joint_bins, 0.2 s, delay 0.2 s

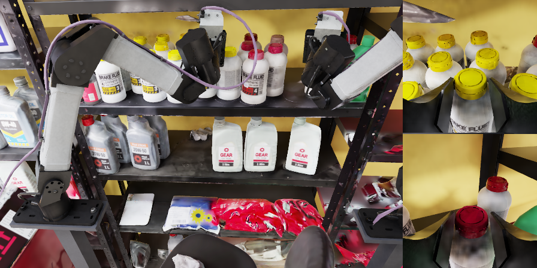R joints 35 101 45 82 54 -24, 424 -284 152, 89 -37 26, -39 -92 3, 48. L joints -57 115 73 61 -61 22, 406 66 158, 98 9 16, 11 -99 -7, 47. Camera -411 2 450, 80 9 -59, 8 -100 -4

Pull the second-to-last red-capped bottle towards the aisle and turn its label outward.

136 122 119 136 128 127 88 126 141 135 143 124 138 87
